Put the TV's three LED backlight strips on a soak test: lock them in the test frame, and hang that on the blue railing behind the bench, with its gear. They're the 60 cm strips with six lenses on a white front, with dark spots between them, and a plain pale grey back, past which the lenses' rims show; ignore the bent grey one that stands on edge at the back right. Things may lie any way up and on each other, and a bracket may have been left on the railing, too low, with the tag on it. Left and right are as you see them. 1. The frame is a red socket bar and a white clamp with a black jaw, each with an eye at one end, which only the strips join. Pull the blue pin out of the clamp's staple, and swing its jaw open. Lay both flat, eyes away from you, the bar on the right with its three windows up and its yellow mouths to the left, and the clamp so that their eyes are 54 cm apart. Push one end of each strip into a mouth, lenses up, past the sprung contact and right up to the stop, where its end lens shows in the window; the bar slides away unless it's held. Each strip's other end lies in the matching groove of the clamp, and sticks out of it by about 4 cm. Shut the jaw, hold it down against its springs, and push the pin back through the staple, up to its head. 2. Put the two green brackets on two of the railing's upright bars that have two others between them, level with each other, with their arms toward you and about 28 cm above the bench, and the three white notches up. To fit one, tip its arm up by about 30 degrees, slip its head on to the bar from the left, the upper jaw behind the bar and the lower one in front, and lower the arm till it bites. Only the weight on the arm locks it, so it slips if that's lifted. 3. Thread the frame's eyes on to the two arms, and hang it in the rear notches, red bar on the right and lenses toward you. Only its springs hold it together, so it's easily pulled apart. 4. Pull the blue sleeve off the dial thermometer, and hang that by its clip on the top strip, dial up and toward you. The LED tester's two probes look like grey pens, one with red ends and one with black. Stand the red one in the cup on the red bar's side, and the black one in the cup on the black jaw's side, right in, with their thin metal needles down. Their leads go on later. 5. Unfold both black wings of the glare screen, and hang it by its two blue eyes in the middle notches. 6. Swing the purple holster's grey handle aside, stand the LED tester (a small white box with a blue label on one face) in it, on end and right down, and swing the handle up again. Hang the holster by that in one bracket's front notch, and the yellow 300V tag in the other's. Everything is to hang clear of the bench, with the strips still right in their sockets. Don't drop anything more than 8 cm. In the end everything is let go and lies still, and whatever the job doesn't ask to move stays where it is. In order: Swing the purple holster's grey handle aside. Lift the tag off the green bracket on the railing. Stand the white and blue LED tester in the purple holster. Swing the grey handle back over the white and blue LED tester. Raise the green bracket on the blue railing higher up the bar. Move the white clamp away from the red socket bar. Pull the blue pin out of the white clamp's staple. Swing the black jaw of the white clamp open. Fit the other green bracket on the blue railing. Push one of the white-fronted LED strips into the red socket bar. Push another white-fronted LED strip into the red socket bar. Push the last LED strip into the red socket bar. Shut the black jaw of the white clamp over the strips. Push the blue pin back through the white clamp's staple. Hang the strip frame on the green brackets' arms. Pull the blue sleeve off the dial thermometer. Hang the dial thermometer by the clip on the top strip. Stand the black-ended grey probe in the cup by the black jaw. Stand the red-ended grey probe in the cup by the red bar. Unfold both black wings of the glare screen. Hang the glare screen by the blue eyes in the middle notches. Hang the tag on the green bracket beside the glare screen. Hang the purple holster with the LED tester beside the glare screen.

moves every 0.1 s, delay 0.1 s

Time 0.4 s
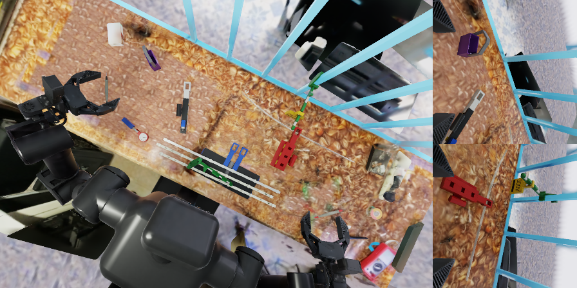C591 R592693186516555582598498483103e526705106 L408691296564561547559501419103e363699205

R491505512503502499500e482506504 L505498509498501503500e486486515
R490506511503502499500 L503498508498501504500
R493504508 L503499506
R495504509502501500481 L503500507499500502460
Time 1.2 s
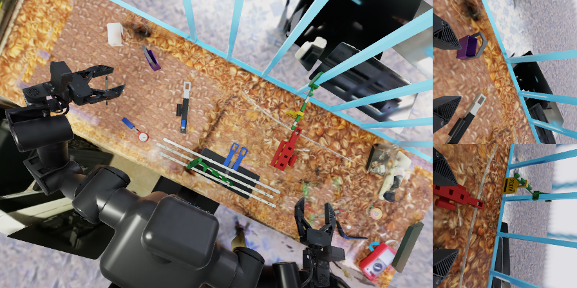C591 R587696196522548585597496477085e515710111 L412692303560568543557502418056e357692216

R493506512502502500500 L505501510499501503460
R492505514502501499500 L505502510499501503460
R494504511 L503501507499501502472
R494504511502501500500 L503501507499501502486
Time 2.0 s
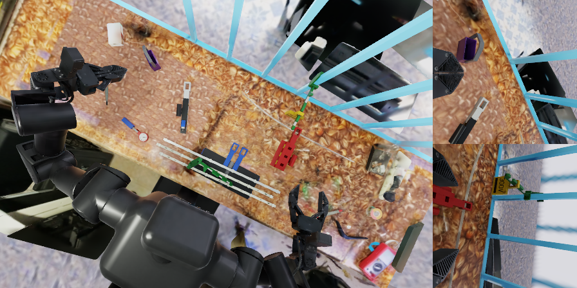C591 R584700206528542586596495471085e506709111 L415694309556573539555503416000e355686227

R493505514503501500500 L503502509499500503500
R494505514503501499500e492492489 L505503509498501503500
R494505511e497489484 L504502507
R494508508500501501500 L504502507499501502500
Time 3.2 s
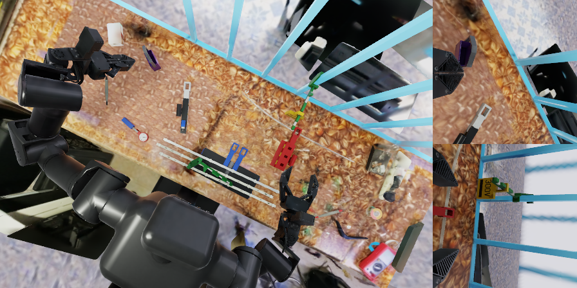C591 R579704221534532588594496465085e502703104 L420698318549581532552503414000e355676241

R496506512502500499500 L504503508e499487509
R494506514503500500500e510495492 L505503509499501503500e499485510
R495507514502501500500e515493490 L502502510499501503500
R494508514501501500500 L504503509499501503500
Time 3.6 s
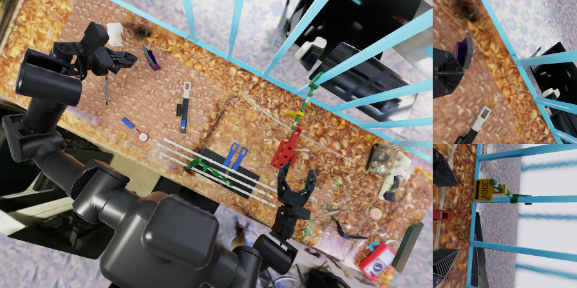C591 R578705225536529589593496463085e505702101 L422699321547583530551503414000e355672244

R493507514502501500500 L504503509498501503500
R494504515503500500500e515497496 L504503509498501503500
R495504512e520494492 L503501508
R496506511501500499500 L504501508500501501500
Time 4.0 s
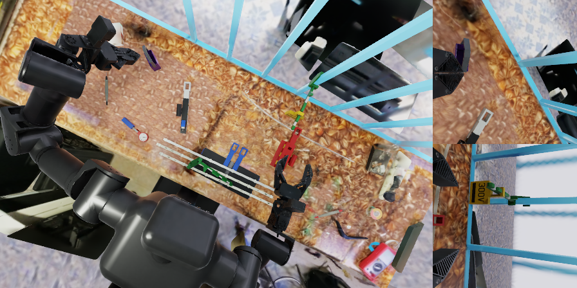C591 R576708231538526589592497462085e510702100 L423701324544586527549502413000e357668249

R496506513502501499500 L504502508499501502500e500485508
R495505515503501500500e513502502 L504503509498501503500e501481510
R495504515e517501501 L502502510499500503500
R494506515502500499500 L504502510499500502500
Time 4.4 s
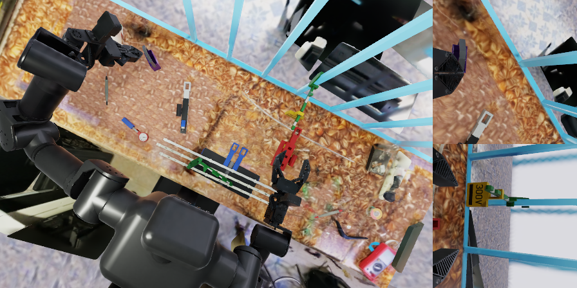C591 R575709235540523589591497460085e514702101 L425703327542587525548502412000e357663252

R496504515503501499500 L505502509499501502500
R496505515 L504501510500501502500e500475508
R497503512502500500500e510504505 L502500509500501502500e499475505
R497503512503501500500e511503505 L498501509499500503500
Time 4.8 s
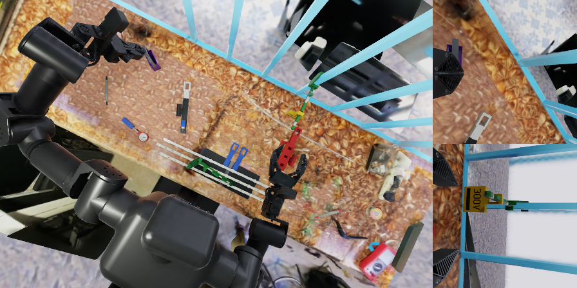C591 R574711241541520589591498458085e517704104 L427705330540589523547502412000e359657256

R497505514 L502503508499500502500
R496504516502500499500 L503500511500500502500
R498503515503501499500 L505499511500501502500e510503511
R497504515 L507499510500501501500
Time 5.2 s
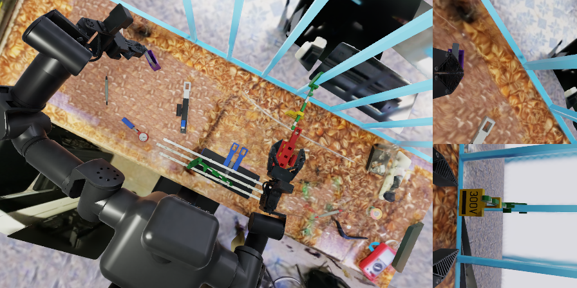C591 R573713247543516589590498457085e520707107 L428708333536591520546501411000e361654259

R497504515502501500500 L507499510500501501500
R498503515503501499500e508506510 L506501509499501501500
R498503512e509504508 L506502507
R498503511 L505502506499500501500
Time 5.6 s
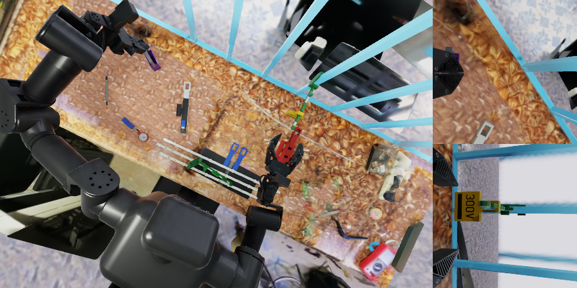C591 R572714252544514589590499456085e521709111 L430709336535592518545501411000e365656262

R500502511502500500500 L503504504
R501502510 L504504503499501500500
R500502509 L502503504
R500501509e509502506 L502504503500500501500
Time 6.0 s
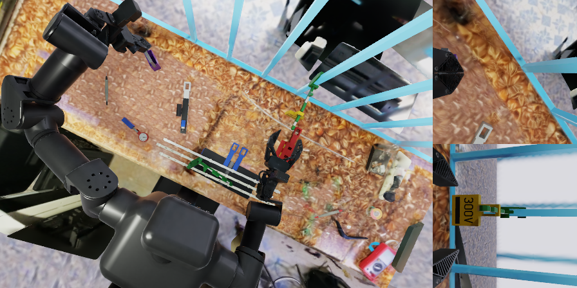C591 R572715255544512589590500456085e522711114 L430710337534593517544500410000e367657264

R501502508501501499500e510502506 L502503503
R500501507 L502503502499501501500e503495503
R500502507 L501503503e502494503
R501501506 L500500505
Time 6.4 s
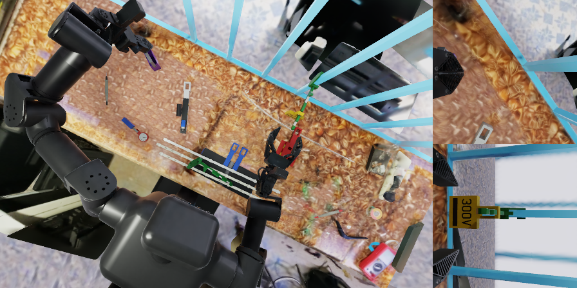C591 R572716258545511589589499455085e524712116 L431713338532593516543500410000e368657265

R501500505 L500500504
R500501504501500500500 L501502502
R500501504 L501502502
R500501504e506500503 L501502502499500501500
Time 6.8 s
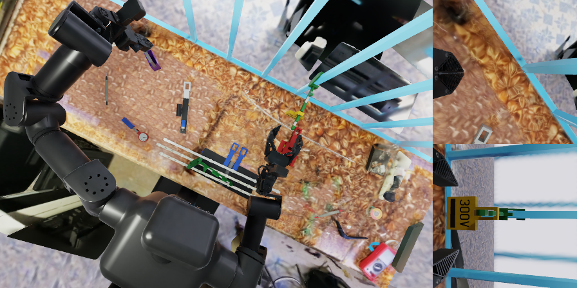C591 R573716260545510589589500455085e525712118 L431713339532593516544500410000e369657266

R500500504e507500502 L500501502
R500500504 L502501501
R500501503
R500501503 L500501501
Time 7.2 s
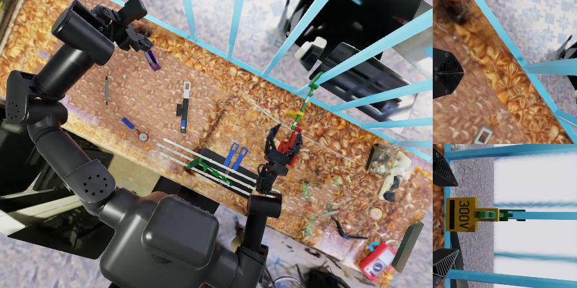C591 R573716261545510589589499455085e526713119 L432713339532594515543500410000e370657267

R500501503 L500502502
R500500503501501500500 L500502502
R500500503 L501502501e500494501
R500500503e505500502 Le500494501
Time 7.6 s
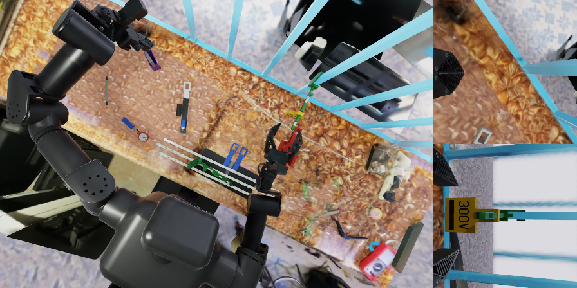C591 R573716262545510589589500455085e527713120 L432714340532594515543500410000e370657267

R501500503e507499501 L498498503
R500500503 L499499503500500501500
R500500503 L500501502
R500500502
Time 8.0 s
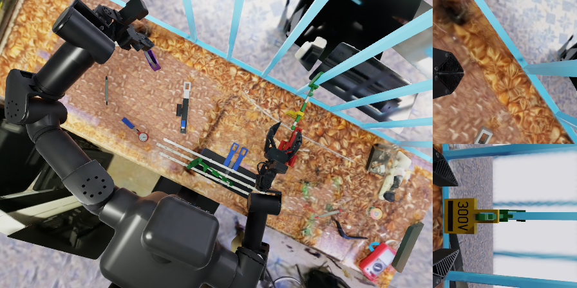C591 R573716263546509589589500454085e528713121 L432714340531594515543500410000e370656267

hold
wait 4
R501501502 L495504499
R502501503 L492508497500499499500
R502500504 L489511496
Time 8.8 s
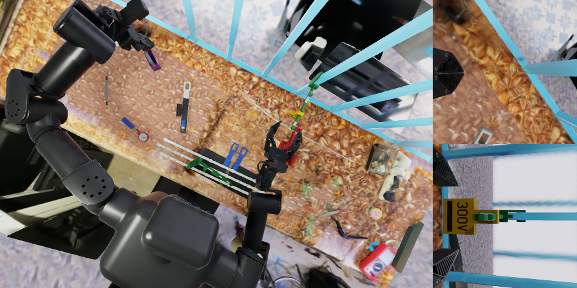C591 R573717264546509589589500454085e528713121 L432715340531594515544500410000e370656267

R501500504501499500500 L488512495501499499500
R500500502 L492508496
R502501502 L489503496501499498500
R503500504 L489501494502500495500
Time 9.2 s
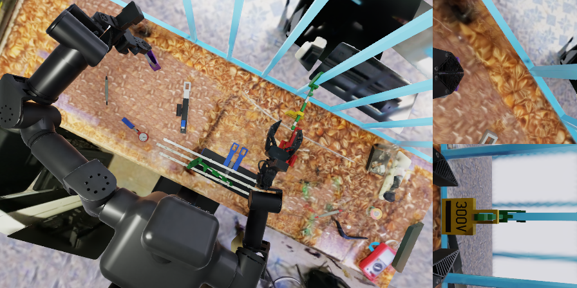C591 R574717265545509589589500455085e529714123 L429719338534592516545499410000e364653262

R503499505 L483501495503500496500
R502499505 L481504493503499496500
R502501506 L483505492503499495500
R502501505 L479506493502499497500
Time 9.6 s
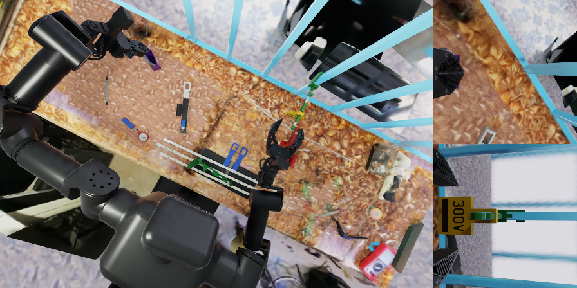C591 R575717267545509589589500455085e529714124 L425718336543588521545499411000e357645255

R502500505 L480508492502500497500
R502501505 L483508493503500495500
R502501505 L483509493503499496500
R502500505e507500504 L484509493502499496500
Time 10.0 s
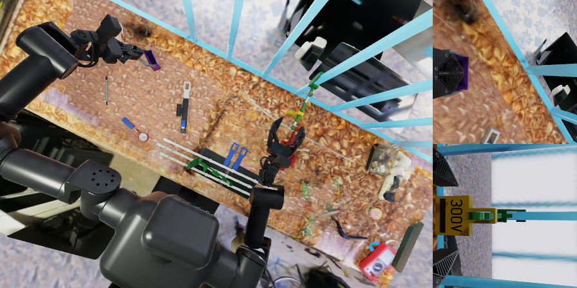C591 R576717269545509589589500455085e530715126 L419721334549583525545500411000e353636248

R502500505e507499504 L488508493502500496500
R502500505 L489508495502500496500
R501500504 L491506496502499496500
R501499503 L492506497501499497500
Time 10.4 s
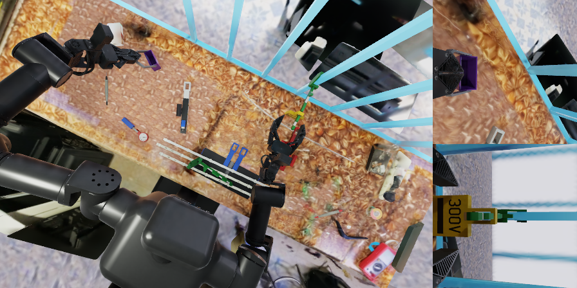C591 R577718270545509589589500455085e532715128 L416723332555579527545500411000e351632245

R501499503 L493506498501500497500
R501500503 L495505498502500497500
R501500502 L495505498502500497500
R501500502 L496504498501500497500
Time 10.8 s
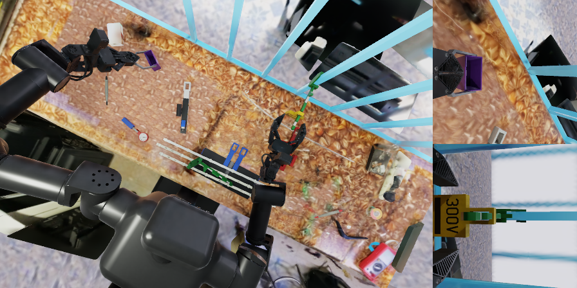C591 R577717271545509589589500455085e532715129 L414725331558576529544500410000e351632243

R501500502 L495504498501499498500
R501501502 L497503499
L498502499501500498500
R500500502 L499502500501500497500
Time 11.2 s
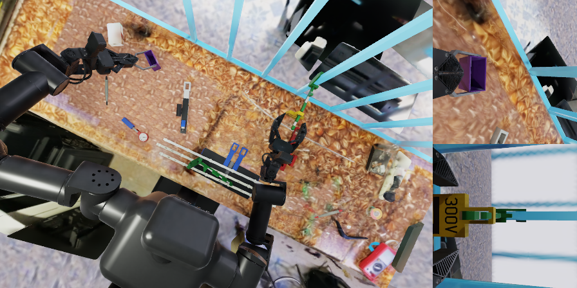C591 R578718272545509589589500455085e532715129 L413727331560574530545500411000e351632243

L497504499
L499503499501500498500
R500501501
Re505499500 L499503500
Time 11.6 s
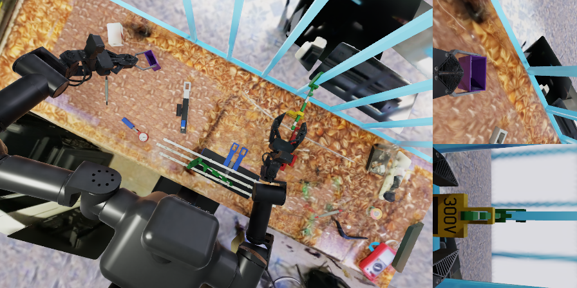C591 R578718272545509589589500455085e533715130 L412728330562572531545500411000e350633243

R500500502e506499500 L500501500501500499500
L499502500
L498502500501500499500
R501500500 L499502500
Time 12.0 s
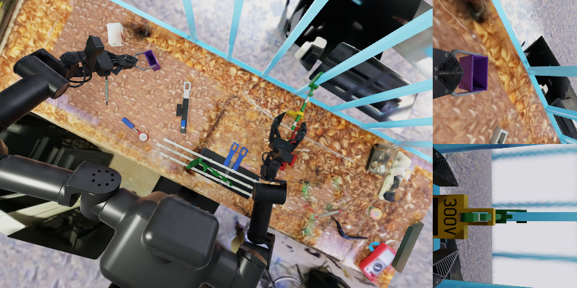C591 R578718273545509589589500455085e534715130 L412729330563571532545500411000e350633243

R501500501 L499503499500500498500
L499502499
R501499501 L499503499501500499500
L500502500
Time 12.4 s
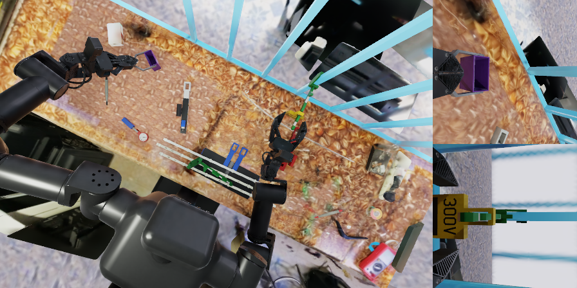C591 R578718273545509589589500455085e534715130 L411730330564570532545500411000e350634243

R501500501 L499503499501500499500
L499501500
hold
hold
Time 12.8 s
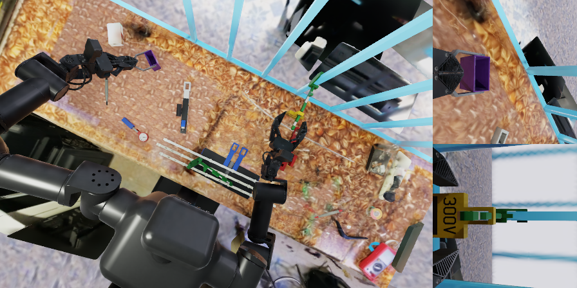C591 R578718273545509589589500455085e534715131 L411730330565569533545500411000e350634243

hold
hold
R500499500500500500460
R500499500500500500460
R500499500500500500460
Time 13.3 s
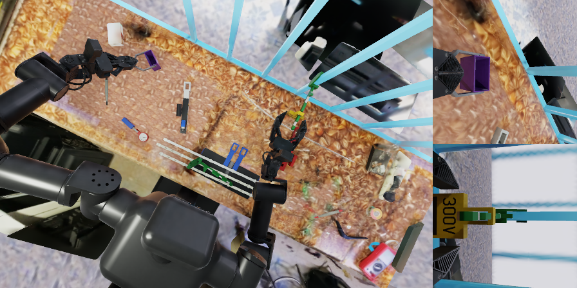C591 R578718273545509589589500455062e534715131 L411730330565569533545500411000e350634243

R500499500500500500460
R500499500500500500460
R500500500500500500460
hold
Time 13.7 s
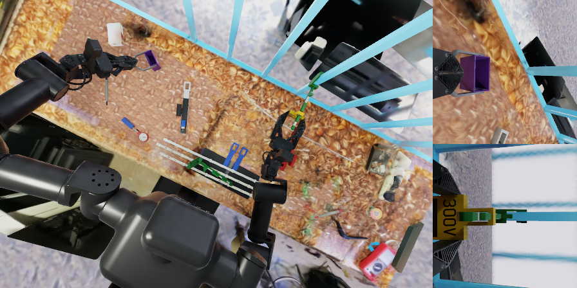C591 R578718274545509589589500455062e534715131 L411730330565569533545500411000e350634243

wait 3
R500496500 L499498500
R500492500 L499496499
R498491494 L498495499
R496494489 L499494499
R494500486 L499494499
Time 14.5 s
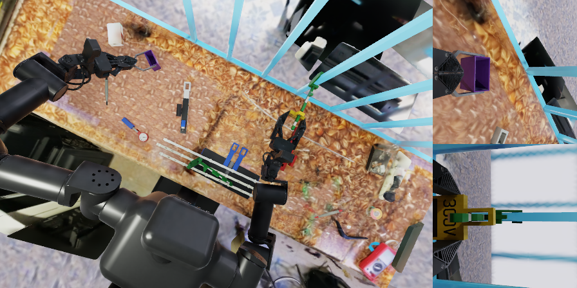C591 R577715272545508589589500455062e534714129 L410729330565569533545500411000e350633242

R494502485 L499495499
R495501487 L499497499
R495501487 L499496499
R495500487 L499496499
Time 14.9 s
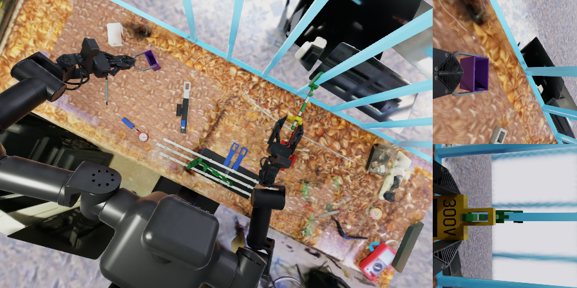C591 R575715267545509589589501455062e533713124 L410728330565569533545500411000e350632242

R495501488 L499496499
R496501489 L500497499
R496501489 L500497499
R496501489 L500497499
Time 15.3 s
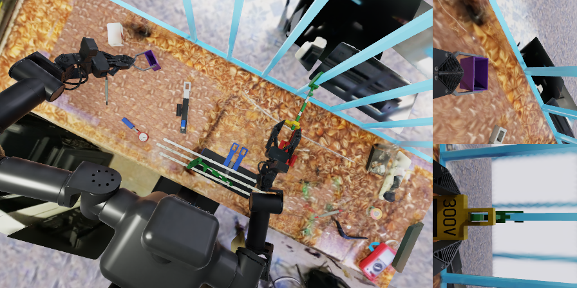C591 R573715263545509589589501455062e531712120 L409726329565569533545501411000e350631241

R496501491 L499497499
R497500492e492498492 L499497499
R498500492e492498493 L499497500
R498501492 L500497500
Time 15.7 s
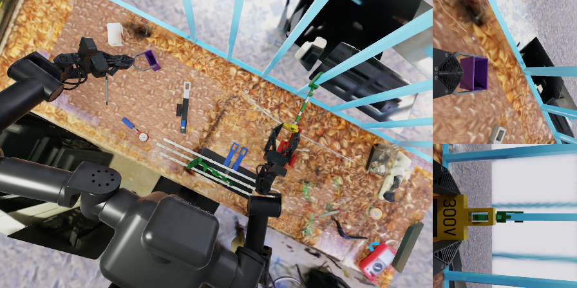C591 R571715260545509589589500455062e530711117 L409726329565569533545500411000e350631241

R498501493 L500498500
R497500494 L500498499
R498500495 L500498499
R499500496 L500498499
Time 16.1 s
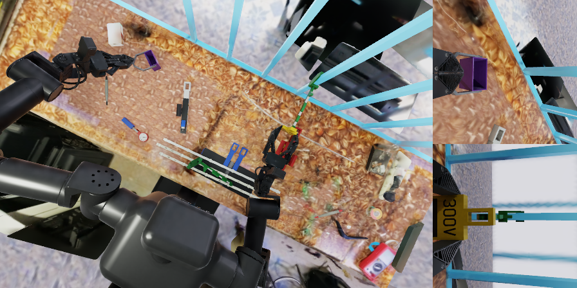C591 R570716258545509589589501455062e528710115 L409725329565569533545501411000e350630240

R499499496
R499499496 L500499499
R499499496 L499499499
R499500496 L500498499
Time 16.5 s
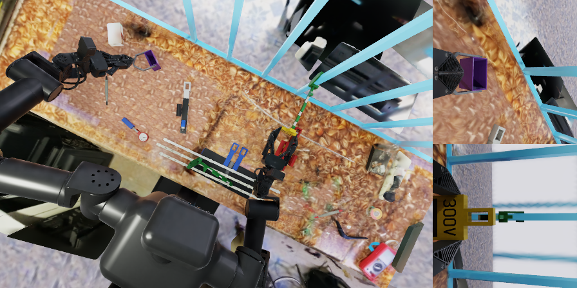C591 R569716257545509589589501455062e528710114 L409725329565569533545501411000e350630240

R499500496
R500500496
R500499496 L500499500
R499499497 L499499500
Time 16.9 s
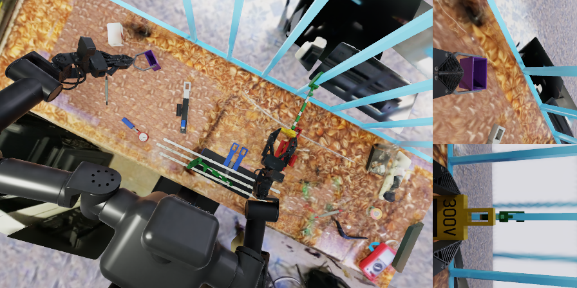C591 R569716256545509589589501455062e527709113 L409724329565569533545500411000e350630240

R499500497 L499499500
R499500497 L499499500
R499500497
R499499497 L499499500
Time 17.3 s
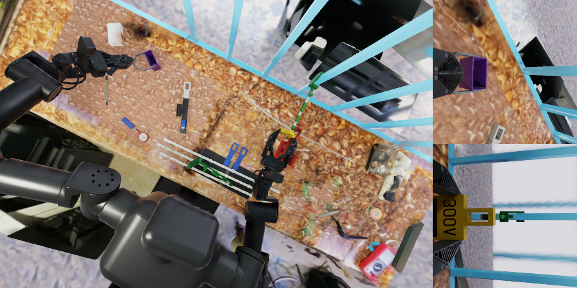C591 R568716255545509589589501455062e527708112 L409724329565569533545500411000e350630240

R500499496 L500499500
R500500496 L500499500
R500500498 L500499500
hold
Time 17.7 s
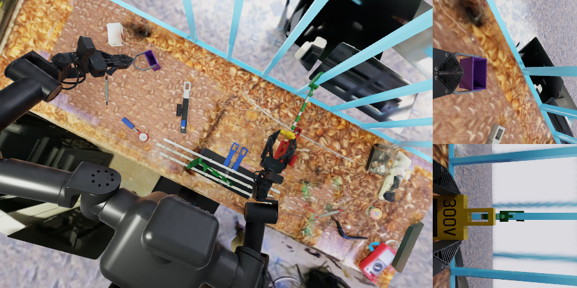C591 R568716254545509589589501455062e527708110 L409724329565569533545500411000e350630240

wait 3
R503497495498500501490 L498495501502502502500
R507495491495500502490 L496490502505504505500
R510492490494500503490 L495487503507505506500
R509492492495500502490 L496489503506504505500
